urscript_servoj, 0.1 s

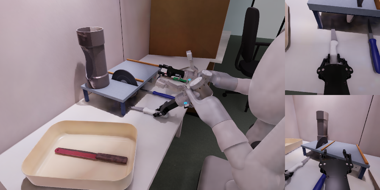R joints 1 16 -14 -99 12 -4 3, 560 -140 151, 93 32 18, 31 -95 8, 69. L joints -19 12 42 -106 -71 42 78, 488 76 16, 72 6 -69, 8 -100 0, 30. Camera 257 703 541, 38 -76 -54, -89 -45 0
servoj([0.0257, 0.2841, -0.2408, -1.7307, 0.2025, -0.0669, 0.0565]) # right
rq_move(0) # right
servoj([-0.3401, 0.2097, 0.7356, -1.8548, -1.2330, 0.7394, 1.3531]) # left
rq_move(145) # left

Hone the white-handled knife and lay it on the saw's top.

servoj([-0.3387, 0.2099, 0.7376, -1.8561, -1.2303, 0.7367, 1.3540]) # left
rq_move(255) # left
